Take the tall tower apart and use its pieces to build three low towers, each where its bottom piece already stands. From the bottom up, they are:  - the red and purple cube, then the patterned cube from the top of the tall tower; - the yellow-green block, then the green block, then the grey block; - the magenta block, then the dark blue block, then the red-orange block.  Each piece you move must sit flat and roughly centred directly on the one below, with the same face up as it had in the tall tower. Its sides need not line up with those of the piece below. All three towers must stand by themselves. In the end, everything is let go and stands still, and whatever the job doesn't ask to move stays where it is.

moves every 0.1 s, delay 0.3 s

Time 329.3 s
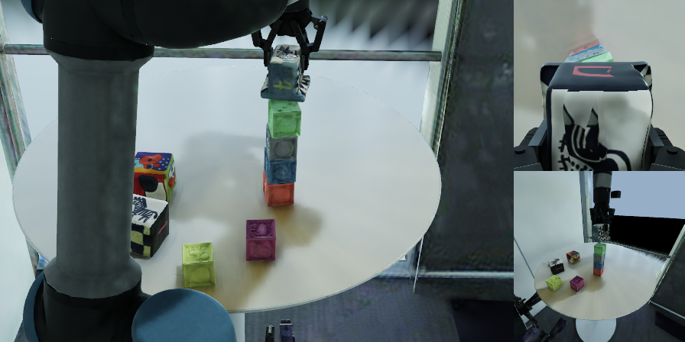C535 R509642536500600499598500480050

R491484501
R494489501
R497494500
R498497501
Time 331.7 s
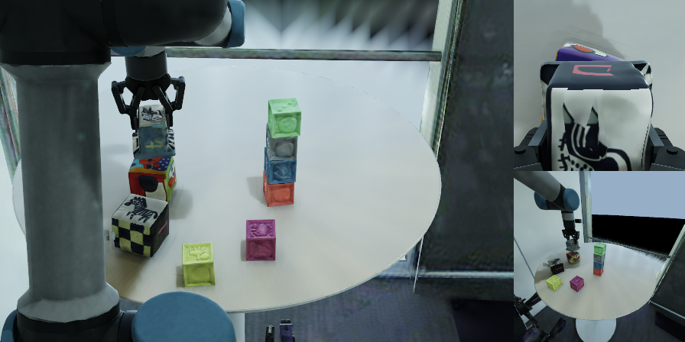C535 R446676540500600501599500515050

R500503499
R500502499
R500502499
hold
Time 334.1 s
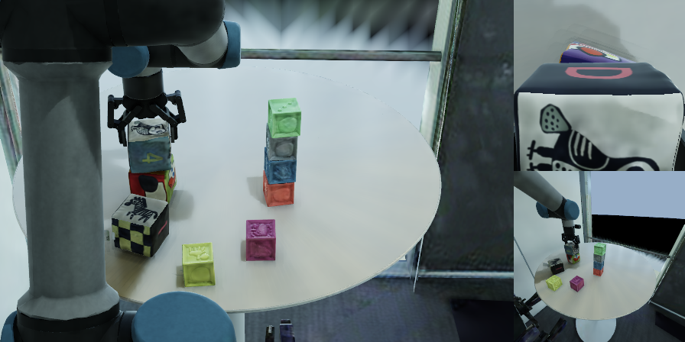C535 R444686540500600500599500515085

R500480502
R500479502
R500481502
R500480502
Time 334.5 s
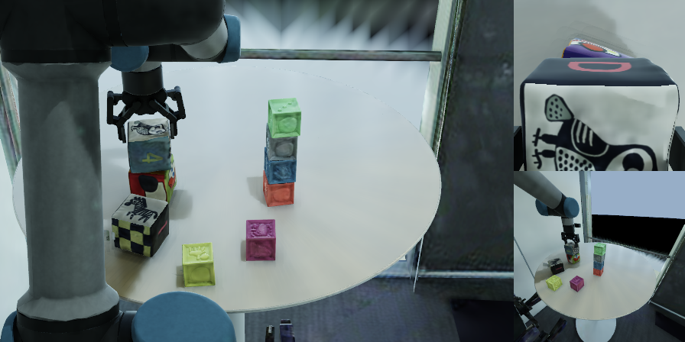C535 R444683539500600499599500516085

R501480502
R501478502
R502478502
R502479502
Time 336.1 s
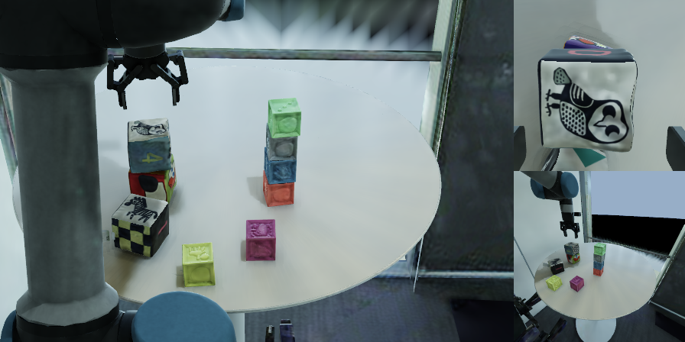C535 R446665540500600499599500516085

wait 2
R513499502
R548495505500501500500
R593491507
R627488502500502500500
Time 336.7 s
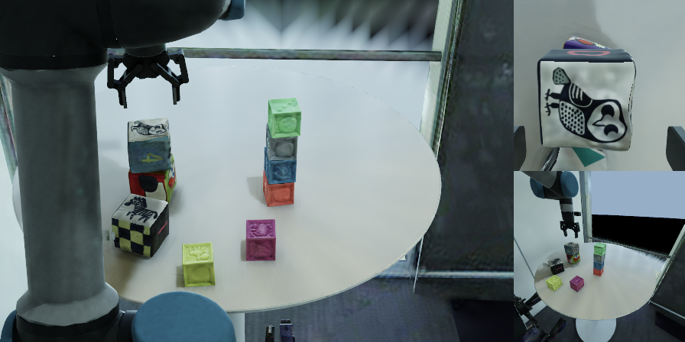C535 R447665540500600500599500516085

R636487492
R621488484500502500500
R583491485
R538496492
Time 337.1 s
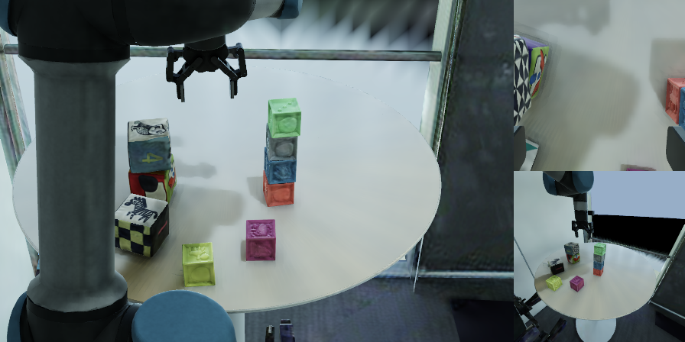C535 R480662541500600499599500514085

R510498498
hold
hold
hold
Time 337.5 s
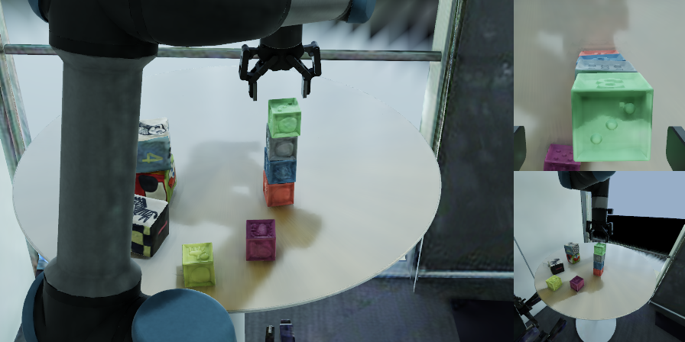C535 R507659536500600499599500513085

R504503502500500500490
R508507503500499500490
R508512503500499500490
R506513502
R502516500
R501519500
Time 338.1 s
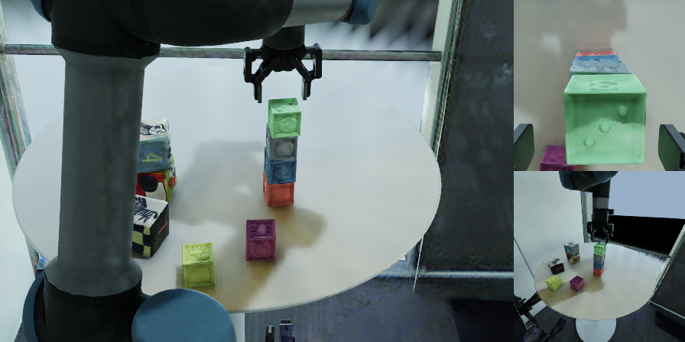C535 R508660537500600500599500513076

R500521499
R500522499
R500520499
R499514499500500500460
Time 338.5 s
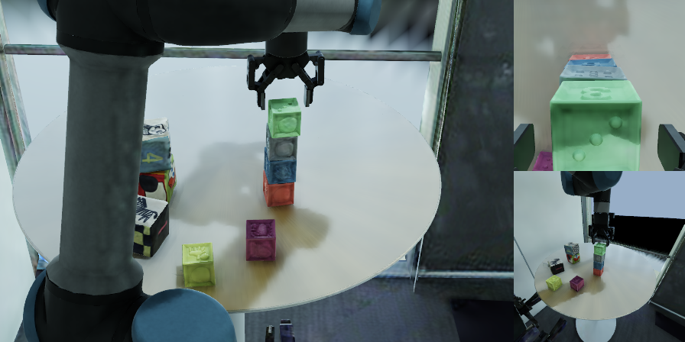C535 R509664538500600500599500513075

R499508499500500500460
R499505498499500500460
R500504499499500500460
R499504499499500500460
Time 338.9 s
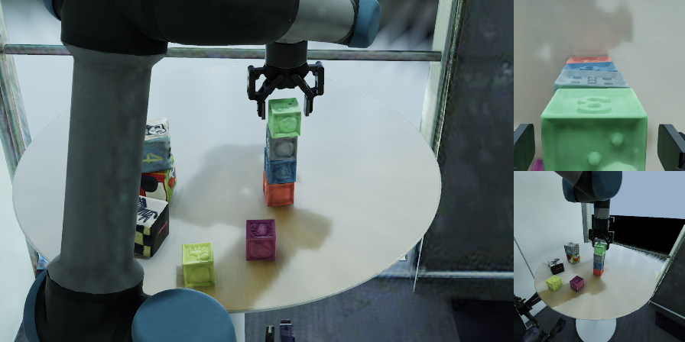C535 R509669538500600501599500513067

R499503499500500500460
R499497499499500501460
R500491499
R499486498
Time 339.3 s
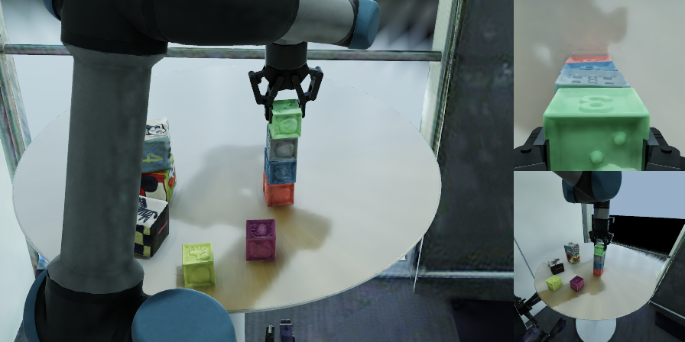C535 R510669538500600500599499514045

R498484496
R497482496
R498486497
R497487496
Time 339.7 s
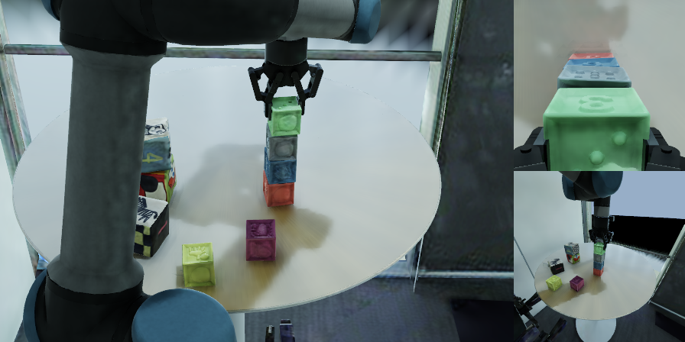C535 R509667537500600499599501514045

R495488494
R493486491
R493489492
R496492495
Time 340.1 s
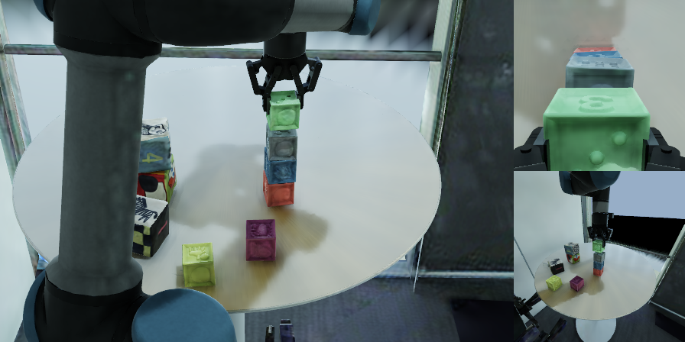C535 R508663535499600499599501513045

R498496498
R499498500
R499498500
R499498500
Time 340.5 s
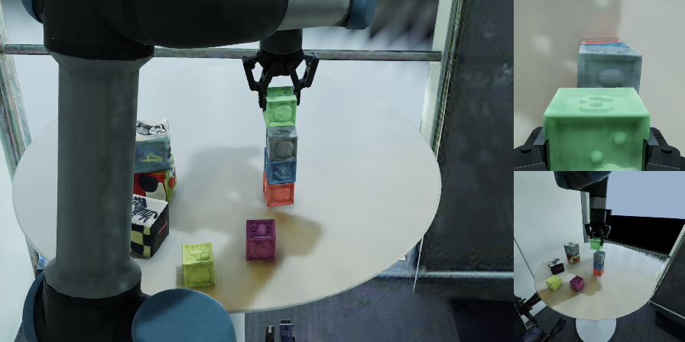C535 R507660533500600499599500513045

hold
hold
hold
hold
R497502497
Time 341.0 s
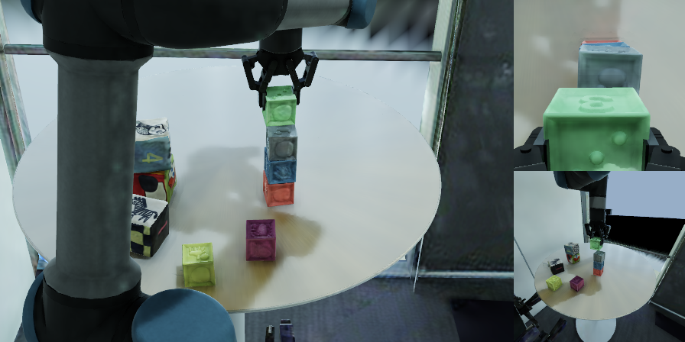C535 R506660533500600499599500514045

R489508487
R478516473
R468525458
R460531447
R456537437
R454540431
R456541428
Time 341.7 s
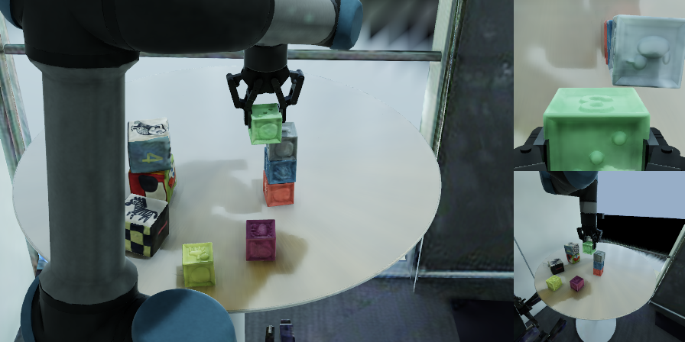C535 R498666522500600499599501514045

R459539431
R465534437
R473527450
R483517468
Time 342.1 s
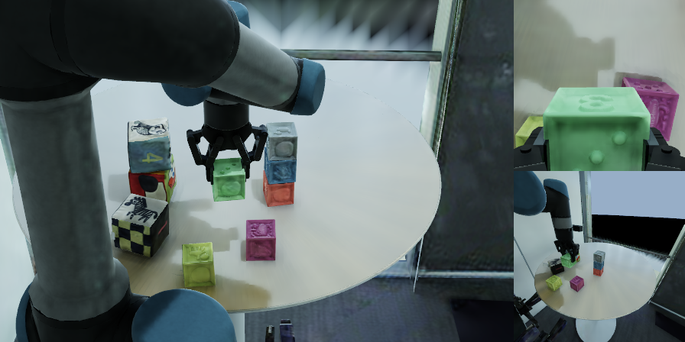C535 R482680497500600499599500514045

R493508486
R498503497
hold
hold
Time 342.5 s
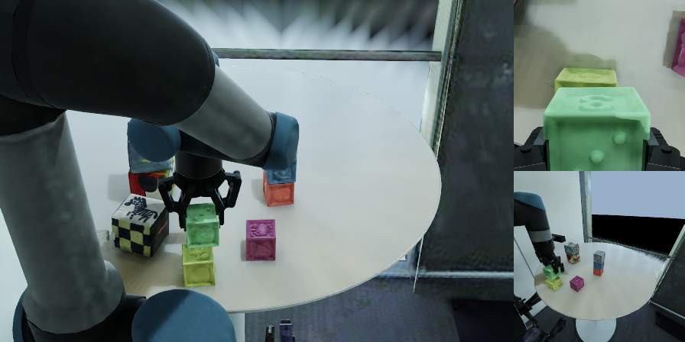C535 R473689481500600500599500514045

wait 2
R498505499
R495509499
R494514499
R496515499
R498513499
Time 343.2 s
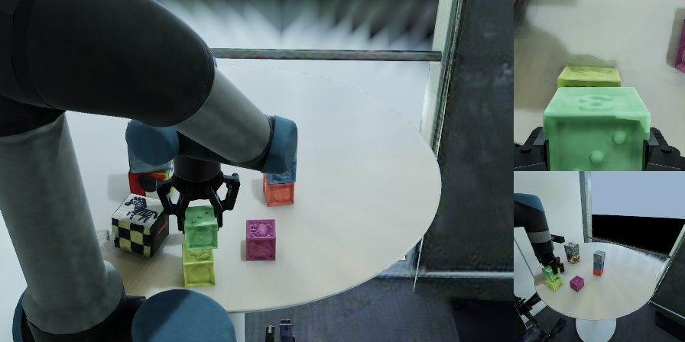C535 R472690481500600500599500514045

R499510499
R499506500
R500505499
R500503500500500500530
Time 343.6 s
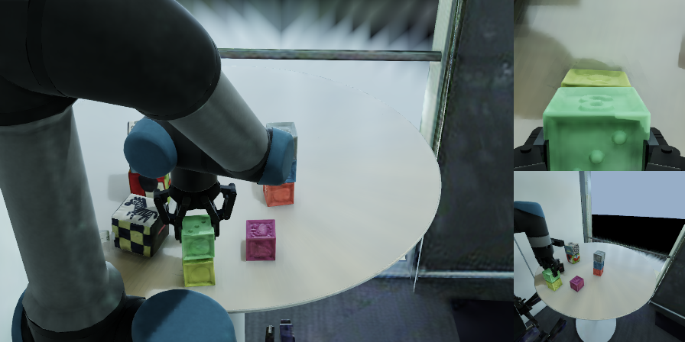C535 R471694480500600500599500514045

R500502499500500500530
R500500500500500500530
R500499499500500500524
R500493500500500500511
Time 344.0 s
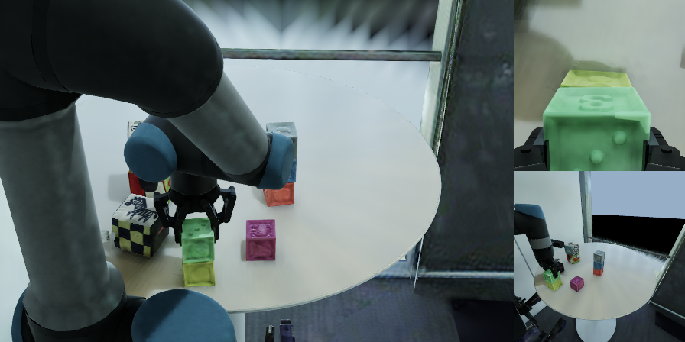C535 R471696480500600500599500514048

R500487500
R500488501
R501488502
R502486503
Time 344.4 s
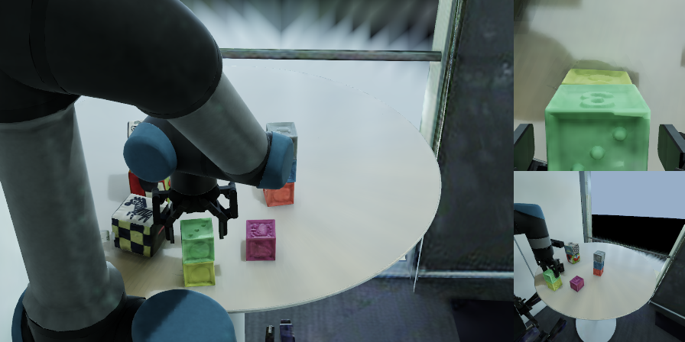C535 R471695480500600500599500514075

R502482504
R503482505
R504483507
R505485507
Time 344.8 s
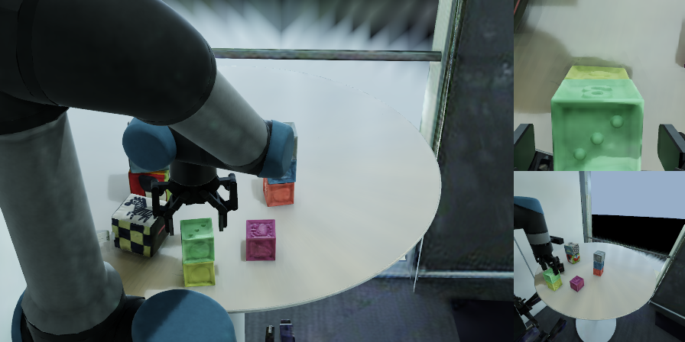C535 R471691480500600499599500514075

R503490505
R502495503
R501498502
R501498502
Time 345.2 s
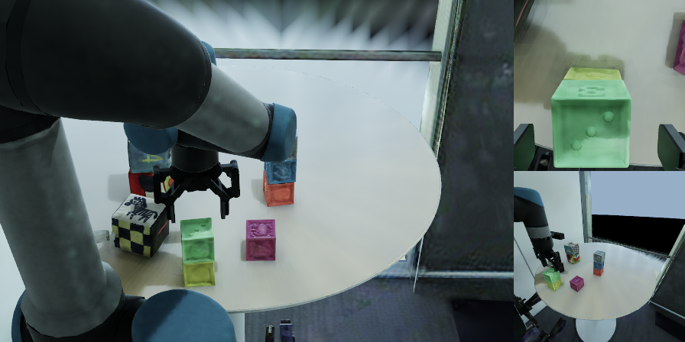C535 R472685482500600499599500514075

R501498502
R501498502
R501499501
hold
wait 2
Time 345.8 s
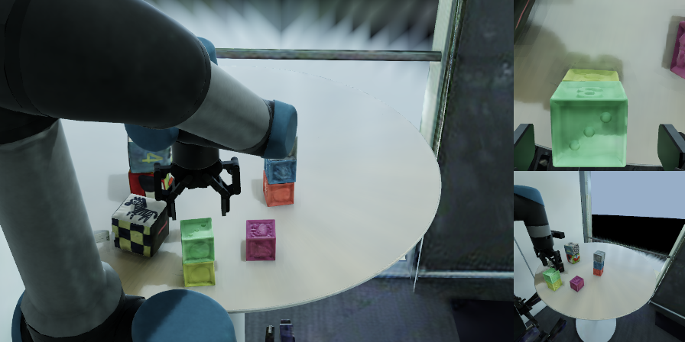C535 R472685482500600500599500514075

hold
R503497507
R512491524
R526484548500501500500
R539479569500502500500
R549478581
R555480586500503500500
R557485583
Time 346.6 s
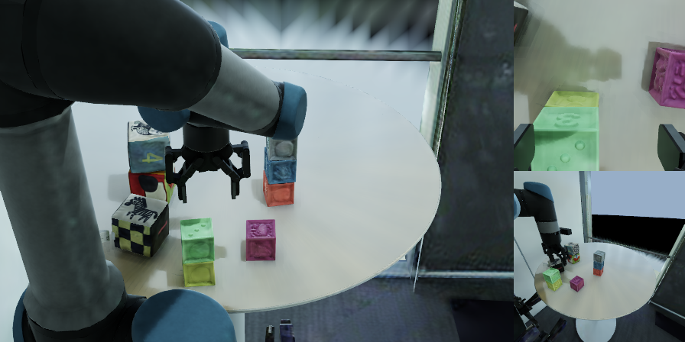C535 R478680493500600500599500513075

R553491573499503500500
R544496557
R529499535
R514501515
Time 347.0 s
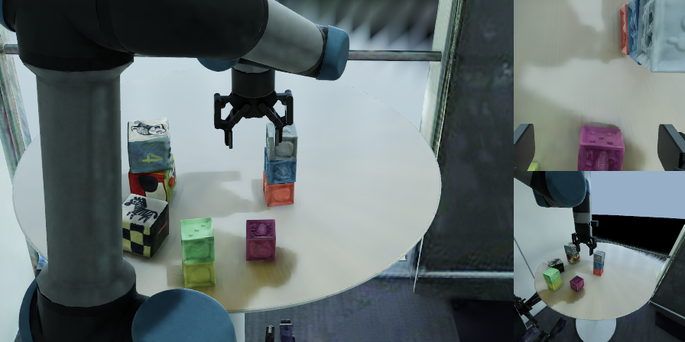C535 R497673523500600501600500510075

R503502503
R500503500
R500503500
R500502500
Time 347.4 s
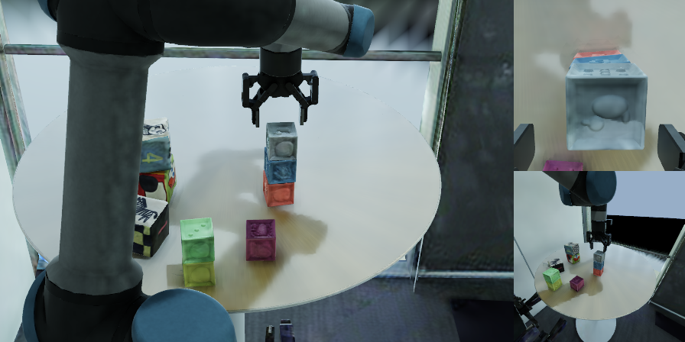C535 R507672535500600500600500509075

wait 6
R502504504
R504508508
R504512508
R503512506
R502513502
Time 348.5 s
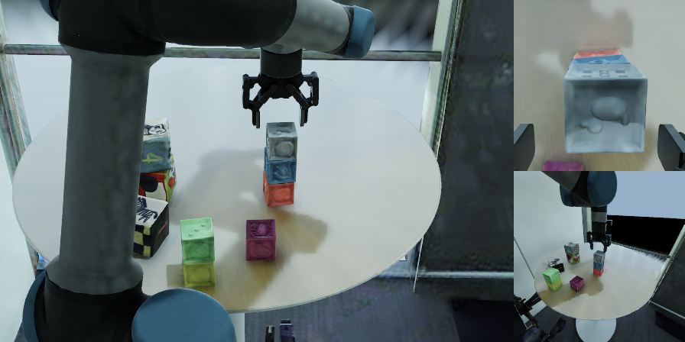C535 R507673536500600500600500509075

R501514501
R500514499
R500514499
R500513498
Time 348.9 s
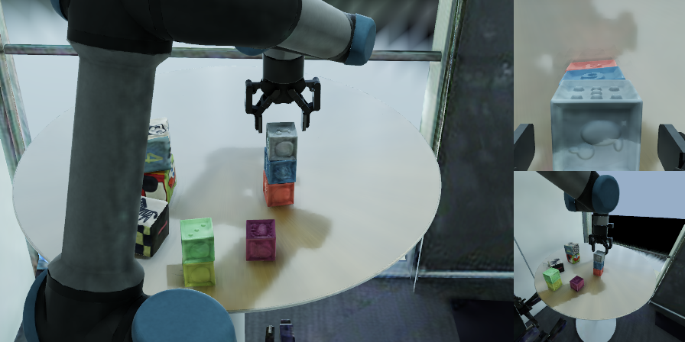C535 R508677538500600500600500509075

R500512498
R500511498
R500507498500499500460
R500504498500499500460
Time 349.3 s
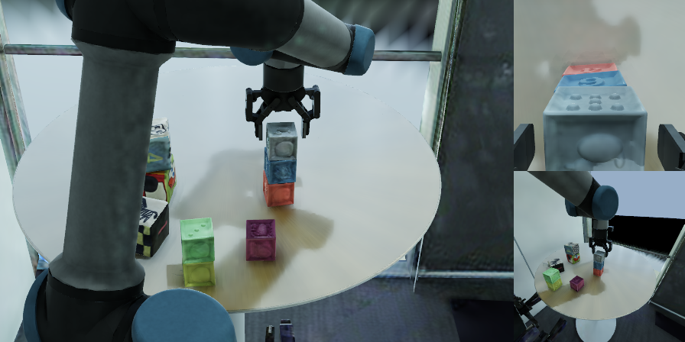C535 R508681538500600500600500509075

R499502498500500500460
R500501498500500500460
R500501498500500500460
R500500498500500500460
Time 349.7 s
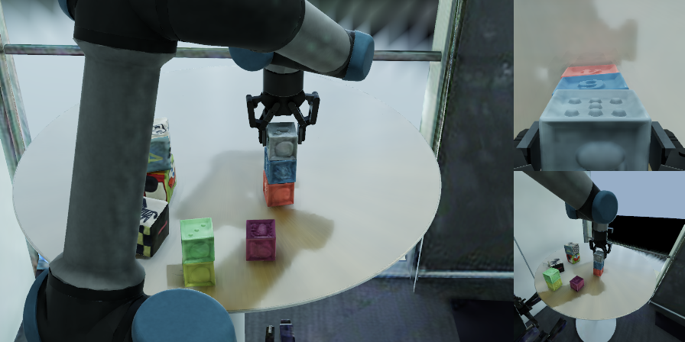C535 R508683538500600500600500510054

R499495499500500500460
R500489499499500500460
R498486496
R496485493
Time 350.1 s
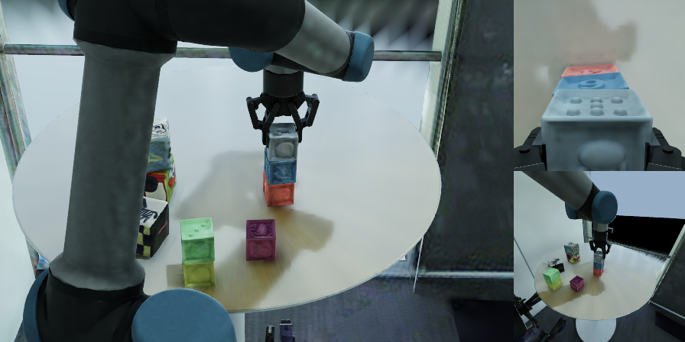C535 R508683538500600500600500509046

R494487492
R496492496
R498496499
R499498500
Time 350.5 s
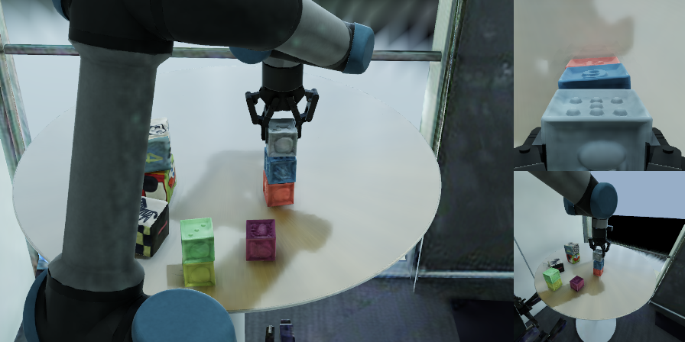C535 R508680536500600499600500510046

R499498500
R499498500
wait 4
R495498493
R481492474
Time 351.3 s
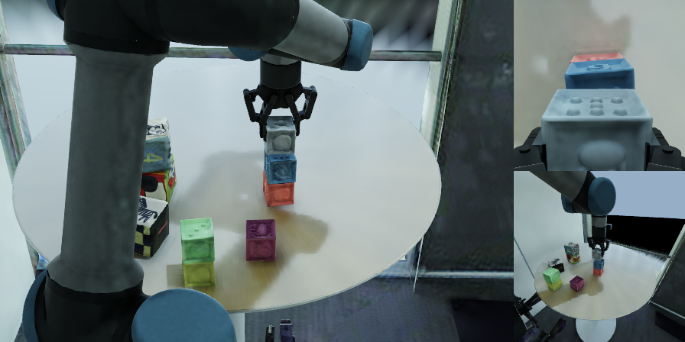C535 R507678536500600500600500510046

R462486448
R446484424
R439489408
R439497402
R445505406
